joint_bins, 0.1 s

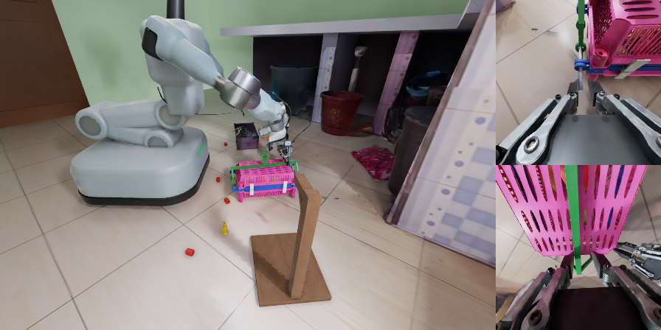R joints 1 63 -70 85 -57 21 -54, 509 -53 160, 32 6 -94, -18 98 1, 35. L joints 26 -67 22 -45 -4 -1 52, 538 59 82, 14 -66 -74, -98 -18 -3, 18. Camera 328 -1060 712, -2 87 -49, 100 3 0

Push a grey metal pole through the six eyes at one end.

131 123 131 136 132 127 123 91 132 138 126 114 125 133 130 61
